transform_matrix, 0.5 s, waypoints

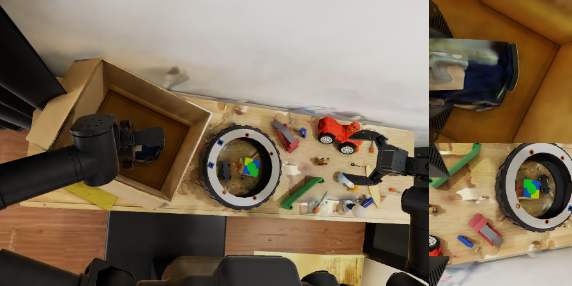R 358 -418 218, 9 32 -94, 99 -8 6, 106. L 339 225 42, 7 -14 -99, -99 -16 -4, 89. Camera 277 230 1019, 9 -27 -96, 8 -96 28
right matrix: 0.060 0.995 0.085 0.358 0.943 -0.084 0.321 -0.418 0.327 0.061 -0.943 0.218; gripper: 0.106
left matrix: 0.150 -0.986 0.068 0.339 -0.977 -0.159 -0.142 0.225 0.151 -0.045 -0.988 0.042; gripper: 0.089

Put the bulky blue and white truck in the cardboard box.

right matrix: 0.130 0.987 0.091 0.370 0.935 -0.152 0.322 -0.457 0.331 0.043 -0.942 0.205
left matrix: 0.152 -0.986 0.064 0.339 -0.977 -0.160 -0.142 0.225 0.150 -0.041 -0.988 0.041; gripper: 0.108
